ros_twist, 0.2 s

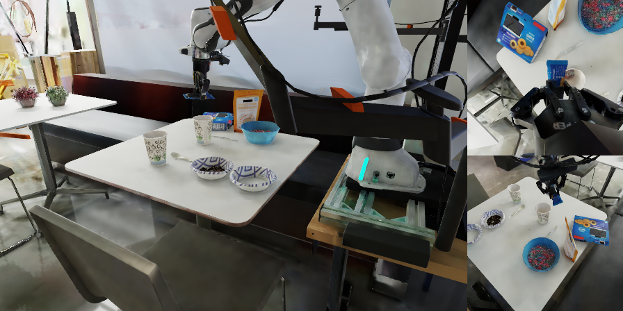R 716 -107 200, 17 -14 -98, -80 55 -22, 40. Camera -62 979 464, 46 -81 -38, -87 -49 0

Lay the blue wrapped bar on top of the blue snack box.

twist: {linear: {x: 0.050, y: -0.099, z: 0.002}, angular: {x: -0.07, y: 0.02, z: 0.15}}
gripper: {position: 0.000}
